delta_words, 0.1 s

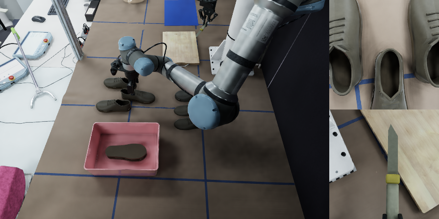R 276 929 1365, -13 97 -22, -87 0 50, 17. L -168 940 795, 0 100 0, 16 0 99, 88. Camera 1031, 0 82 57, 100 1 0

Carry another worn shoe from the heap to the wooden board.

R right 0 close 17 L right 3 down 2 away 8 tipaway 0
